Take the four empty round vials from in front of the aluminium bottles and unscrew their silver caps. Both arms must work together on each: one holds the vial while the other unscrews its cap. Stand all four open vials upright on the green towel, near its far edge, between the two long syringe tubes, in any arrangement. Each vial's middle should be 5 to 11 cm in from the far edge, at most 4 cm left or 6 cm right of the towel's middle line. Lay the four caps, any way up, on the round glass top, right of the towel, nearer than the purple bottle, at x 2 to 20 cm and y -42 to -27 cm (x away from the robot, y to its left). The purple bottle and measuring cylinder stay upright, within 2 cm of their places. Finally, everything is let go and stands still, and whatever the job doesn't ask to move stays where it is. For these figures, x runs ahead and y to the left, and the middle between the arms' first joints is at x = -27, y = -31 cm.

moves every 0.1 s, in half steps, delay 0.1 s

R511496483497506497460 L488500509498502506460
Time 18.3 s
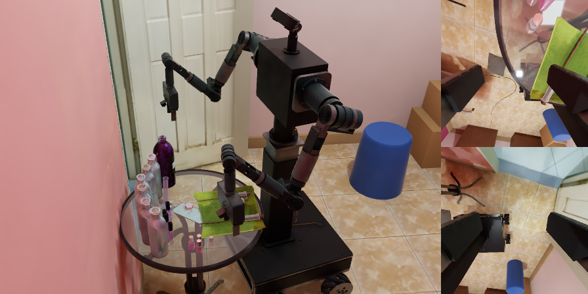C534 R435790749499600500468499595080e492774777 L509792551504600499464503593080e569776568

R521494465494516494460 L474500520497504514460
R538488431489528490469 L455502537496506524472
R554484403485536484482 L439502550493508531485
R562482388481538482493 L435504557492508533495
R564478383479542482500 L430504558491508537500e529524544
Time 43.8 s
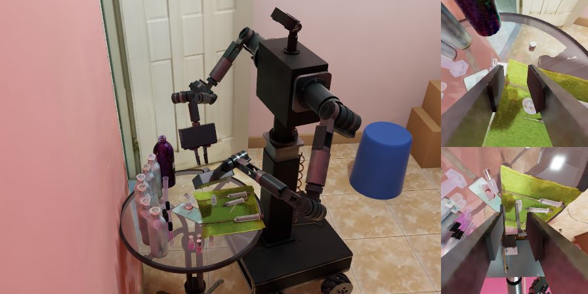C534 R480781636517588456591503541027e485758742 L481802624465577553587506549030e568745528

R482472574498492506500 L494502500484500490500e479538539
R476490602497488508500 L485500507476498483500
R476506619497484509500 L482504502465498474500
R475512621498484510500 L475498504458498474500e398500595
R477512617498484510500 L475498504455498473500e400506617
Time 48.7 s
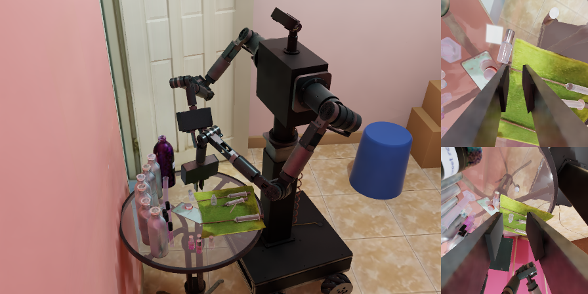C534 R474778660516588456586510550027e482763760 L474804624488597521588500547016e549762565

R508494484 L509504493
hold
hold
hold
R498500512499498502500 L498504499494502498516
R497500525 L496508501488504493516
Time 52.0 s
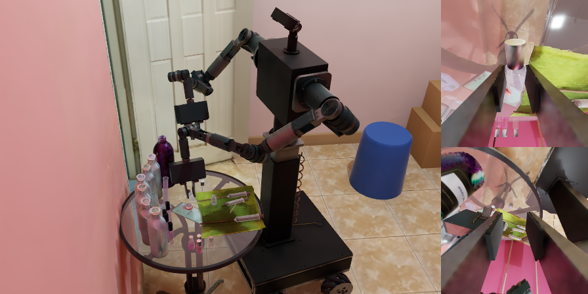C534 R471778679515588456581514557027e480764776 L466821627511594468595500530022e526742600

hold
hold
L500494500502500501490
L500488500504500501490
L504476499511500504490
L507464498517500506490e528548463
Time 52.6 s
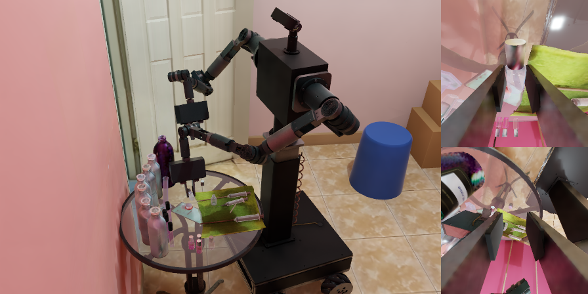C534 R471778679515588456581514557027e480765776 L466819628509595471596500530022e528744597

L513462492523496508490e542562456
L523466500533492508490
R503500486 L524466492536494511490
R506498470501504498500e493492478 L526466492538494514490
R510496442502508494500e497492450 L528474493537494516490
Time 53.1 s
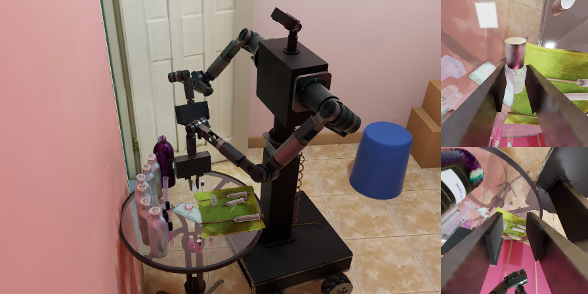C534 R472778677516588456581514557027e481764773 L471808627500600498594500533022e539757582

R514494420502510494500 L527482495537494516490
R521492406500512494500 L527488495537496516490
R520492403503514492500 L527490497538498518490
R521492406503512492500 L527490497538498518490
R521492406500512494500 L527490495537496516490
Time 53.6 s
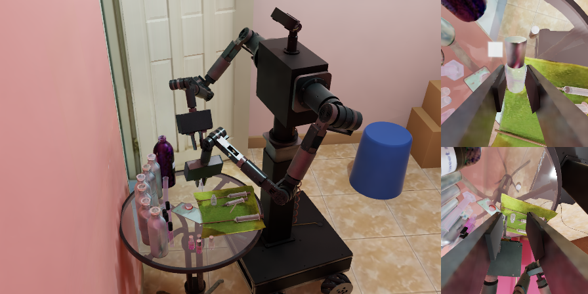C534 R475777654516588456588508547027e482761755 L478803627483593534593503537022e559771568

R520504422501510496500e527490431 L527492495535496515490
R519516437501504496500e525494448 L527492497533498514490e588536498
R518528451 L518496496524498509490e564526504
R515538465 L511498498515498505490
R513538469 L507500498507500505490
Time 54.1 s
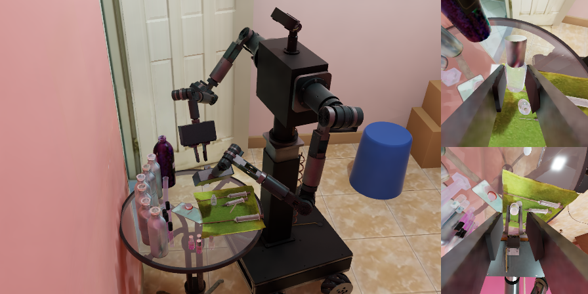C534 R479781636516588456591505541027e487759741 L483800627472576558592503540022e579779565

R513536471
R509526480
R507518488e493496502
R502510494e490494505
hold
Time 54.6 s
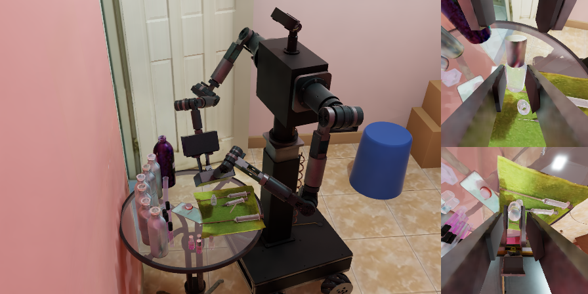C534 R482789631516588456591505542027e489759739 L484800627471575560592504540022e581780565

hold
hold
R501504498
R501510498502502501500
R503516497
R505522493
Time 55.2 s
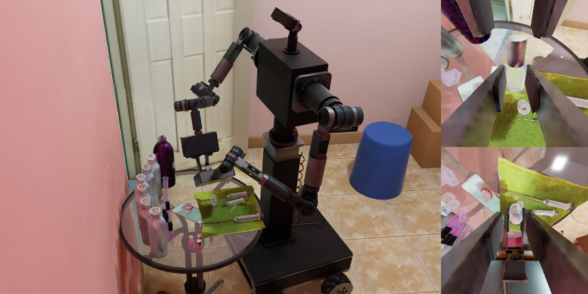C534 R481790630515589456591505541027e489759739 L484800627471575560592504540022e581780565

R505518493
R502512494e487494506
R501506496500502500483e482490508
R497502501501502503483
R499500502500500500494
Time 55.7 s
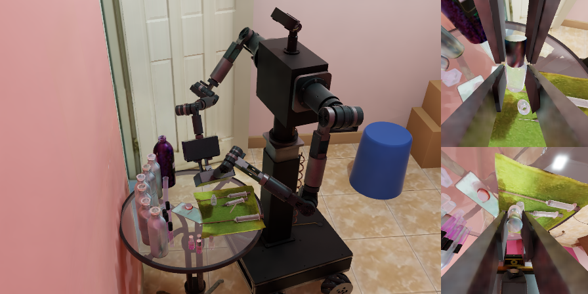C534 R482794629515589456591504540016e488758739 L484800626471575560592504540022e581780565

R500500500500500500495
R500502500496476511495
R500500500492454523504
R497500501489430536500
R497500501486406546500
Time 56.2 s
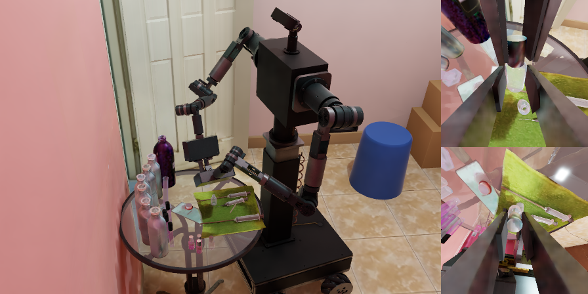C534 R483794629515589456576518562015e485757741 L484800626471575560592504540022e581780565

R497500503485402548500
R497500503484404550500
R497500501484404550500
R497498501485404548500
R497498503485404548500
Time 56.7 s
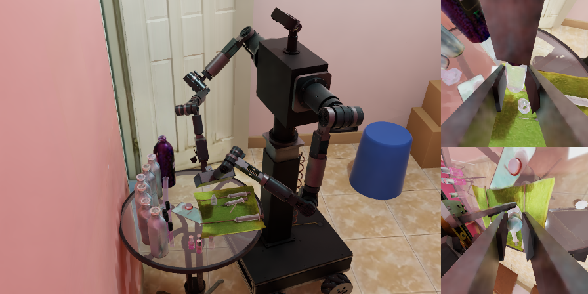C534 R483794629515589457479545587015e477749744 L484801626471575559592504540022e581780565

R497498503484404550500e490488505
R497498503485404548500e492492504
R500498500484404545500
R497498501484408545500
R497498503486414544500
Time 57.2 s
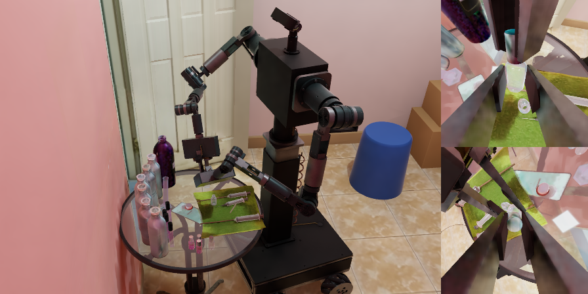C534 R482793629514589457405524519015e472745745 L484800626471575560592504540022e581780565

R496494505490438533500
R496490505493458521500e496496505
R495484507495474513500e498500506
R495478509498490506500
R497482509
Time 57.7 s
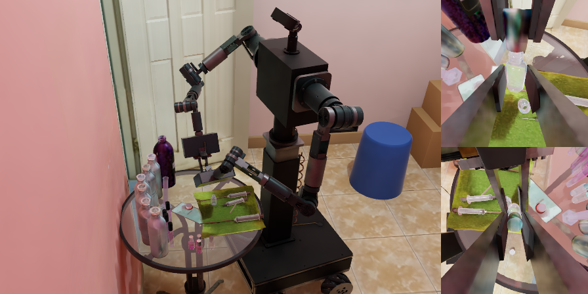C534 R482790631514589456404501473015e470741746 L484800626471575560592504540022e581780565

R495484507
R499492504
hold
hold
hold
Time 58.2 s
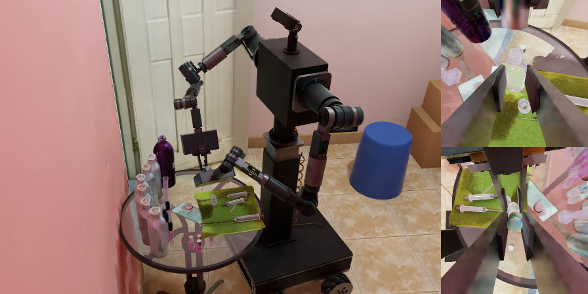C534 R481788632514589456404500471015e469740747 L484800626471575560592504540022e583780565

R500502506505514498500 L505500487508498503490
R500506513510526495500 L511498474516498504490
R503512522518544492500 L523502449527498508490
R504518531526564488500 L531502426538498514490
R507518534530570487500 L534510419538496512490
R509518535530572487500 L530516422536496511490
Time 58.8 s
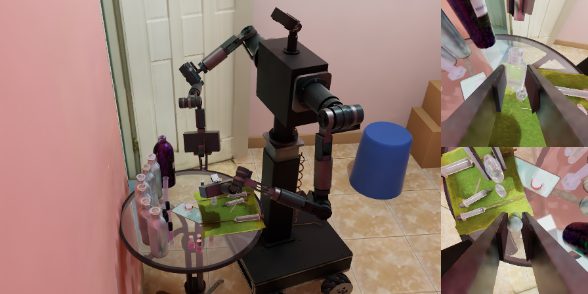C534 R481791638505595468402510515015e470741745 L489799615465554576591502541022e596781562

R509524533528574487500e529518466 L522530446525498507490
R510532536528572487500e535526468 L512544468514498503490
R519556537524568492500 L504550489506498502490
R521576535522564497500 L500556500
R522586533517548500500 L498544506
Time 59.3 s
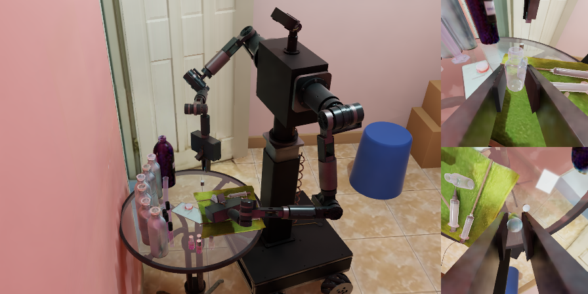C534 R483802649500600493437506578015e477746738 L493809604460539583590500543022e605782562

R520586526510536502500 L497534508
R514568516506520500500 L497524509e491506518
R506548506503506499500 L497516509e492506516
R501526503 L498508506
R501512503 L499506502
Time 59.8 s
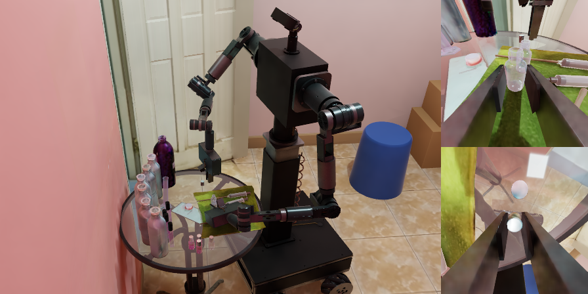C534 R486819653499600500458500591015e483753739 L493817607461539584590500543022e604783566

R500506500500500500514 L499502502500500500514
R500502500500500500512 L500500500500500500511
hold
hold
hold
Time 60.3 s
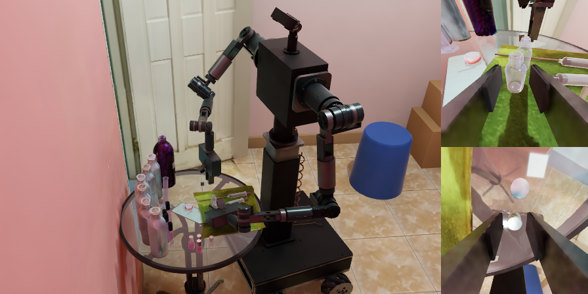C534 R486821654499600500458500591028e483753739 L493817607461539583590500543033e604783566

hold
R500492500 L502492494
R500484500 L507484488
R501468498 L507470475
R499454497500502500500 L506458466
R496452494498514495500 L486454463500494500485
R495452490496526492500 L464454464500488500485
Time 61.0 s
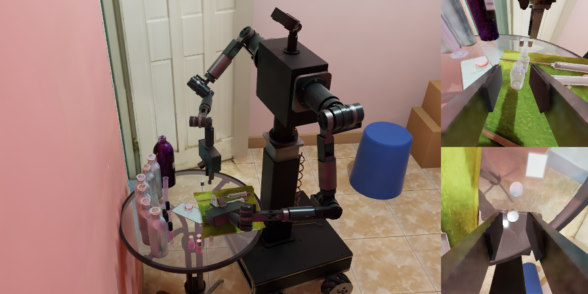C534 R486814654500600500460500592028e482752738 L493810601460539583590500543028e605782564

R493454485493538489500 L448466475498472499495
R492458482493546485500 L438480484498458499500
R489460483493550485500 L444490495500450500500
R490460481493550485500 L446494497500444500500e530528611
R492460482491550484500 L448494502501444498500e520524633
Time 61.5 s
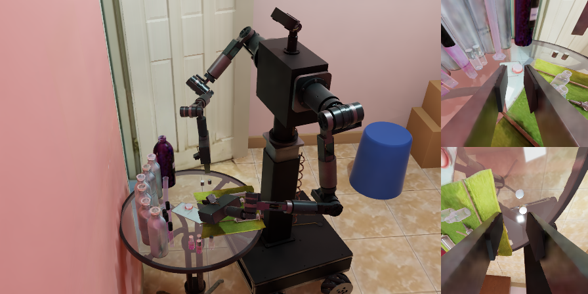C534 R484801649511599492501508600028e482751738 L478803594433541562568501573019e607785574

R492460482491550484500 L446492502503442499500
R490460481493550485500 L448492502502442501500
R490460481493550485500 L447494504502442501500
R492458482491548484500 L449496505503442499500e475472651
R492458482491548484500 L451496512504442499500e491482578
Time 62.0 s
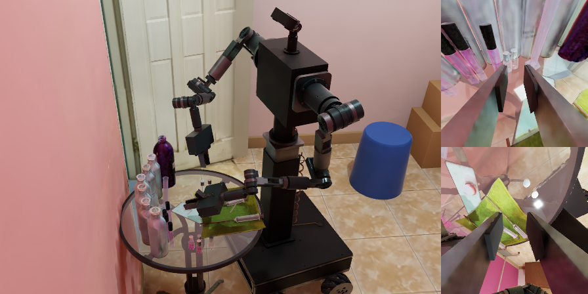C534 R482790644519595476549512586028e484754738 L462802592410542514516502599019e605786613

R490460481492550482500 L454498515500446500500
R490460481493550483500 L455502518500446500500
R491462484493548485500 L455506513499454502500
R491462484492544487500e505508504 L452504510497462503500
R494472487495532490500e496500505 L464508506497480503500e460508458
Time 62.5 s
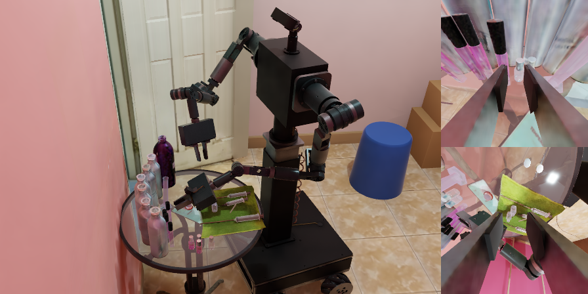C534 R479779640518590461585506553028e488758738 L452804593414543472470501595019e600784621

R496484494498520495500 L480508501e482512451
R497492497499510497500 L493506495
hold
hold
hold
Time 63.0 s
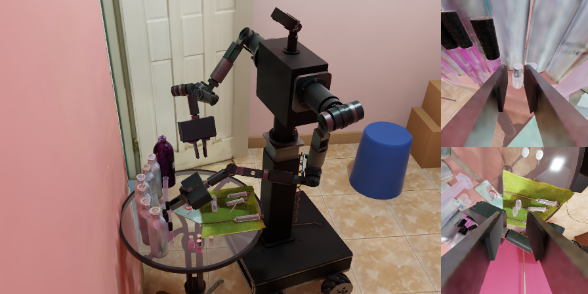C534 R479775638516589456591504541028e488758738 L448805593415541468465501594019e594786614

L496502501
L491504501
L484508496502500501500e482508451
L478512496e475508434
L477512492
L477510492
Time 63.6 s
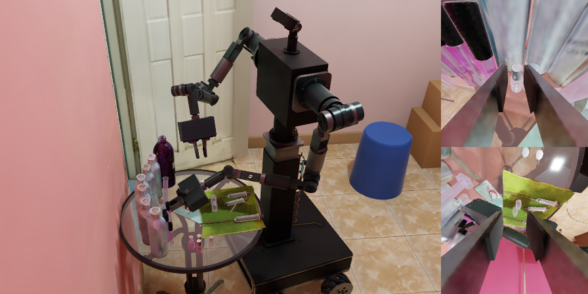C534 R479775638516589456591504541028e488758738 L444807593415541468465501594019e591787606

L479510493e476500449
L481510493e474500435
L486506493
L492504497
L496502499500500500491e490498464
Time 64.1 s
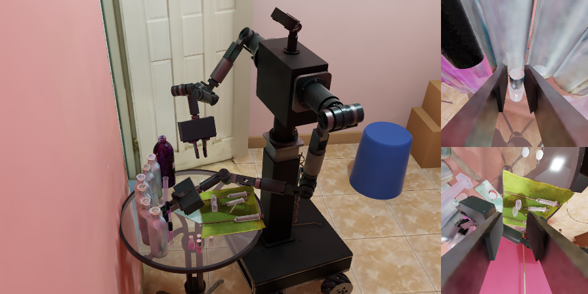C534 R479775638516589456591504541028e488758738 L440810591415541468465501594019e585786597

L498500499500500500491e490498456
L498496499499502502495
L500500500500500500495
L506500500500500500495
L509498503500500500504e499500472
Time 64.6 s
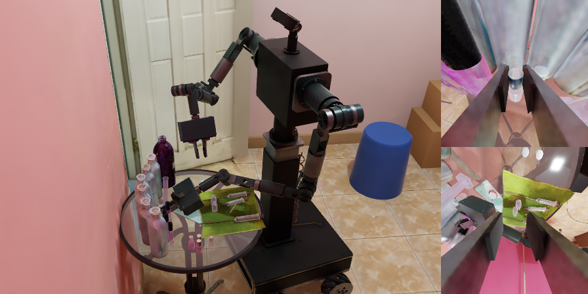C534 R479775638516589456591504541028e488758738 L439810591415541468465500594016e584786592

L515498512e499500472
L516494521
L513498524
L510502525
L507504515e498498489
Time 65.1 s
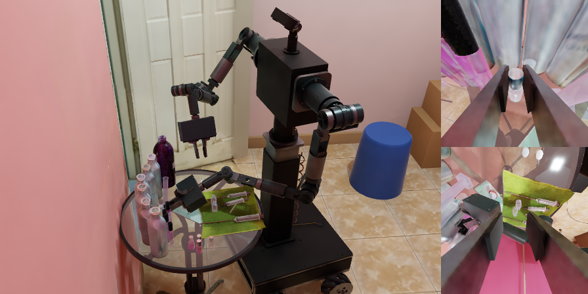C534 R479775638516589456591504541028e488758738 L443809595415541468465501594016e585786589

L504504508e493498478
L501502504500500500518
L501500498500500500518
L500500500500500500505
hold
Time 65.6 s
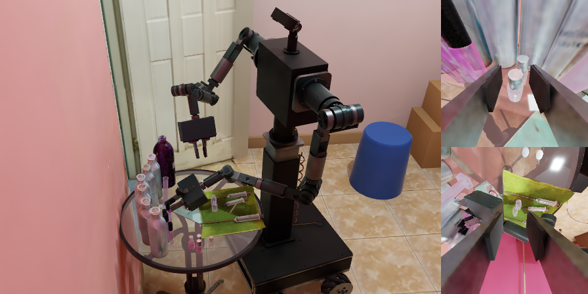C534 R479775638516589456591504541028e488758738 L443810597415541468465500594033e585786588

L500506500e493498483
L500510500e492496480
L499516497
L500524500
L500528500
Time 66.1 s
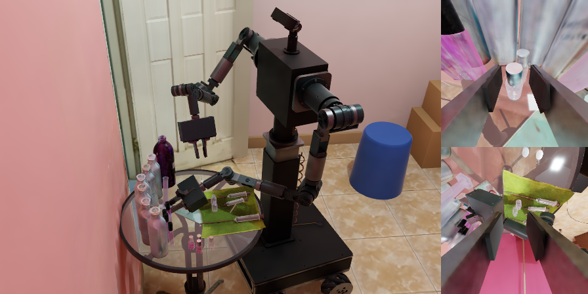C534 R479775638516589456591504541028e488758738 L443813598415541468465500594033e584786586

L500528500
L501520498
L501514498
L500506500500500500480e494496487
L498502499500500500480e492496487
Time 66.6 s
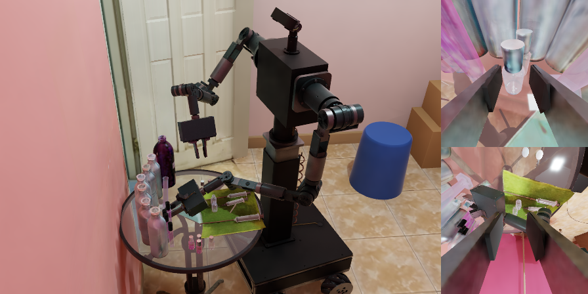C534 R479775638516589456591504541028e488758738 L443818597415541468465500594028e584786585

L498500499500500500491
L500500500500500500491
L500500500500500500491
hold
L506492502
L509482503
L520470509498508499490
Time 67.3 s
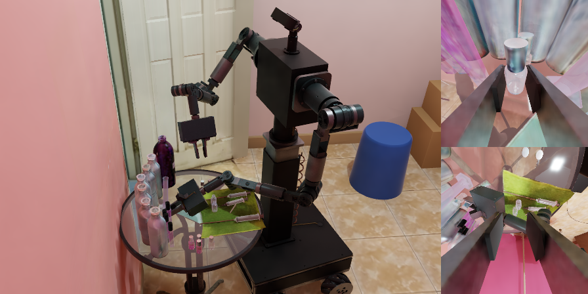C534 R479775638516589456591504541028e487758738 L444816597415541468465500594023e584785583

Re485494512 L531462515498514499490
Re483492513 L539464523497530497490
L543468528495546496490
L546470525492556497490
L547472528491560495490
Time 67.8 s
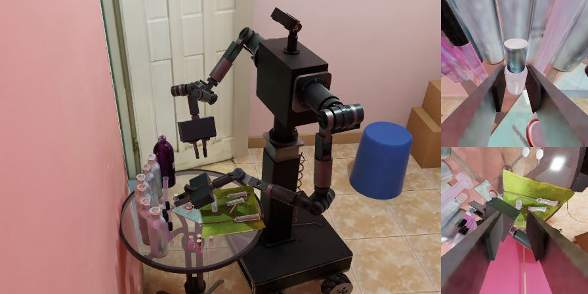C534 R479775638516588456591504541028e486757739 L453808604410543493494503600023e591782567

L548476526488560491490
Re483492513 L547478528487560489490e477410370
Re482490515 L549484528485556484490e457398391
L549488535483554481490
R501508496 L548490537480554480490
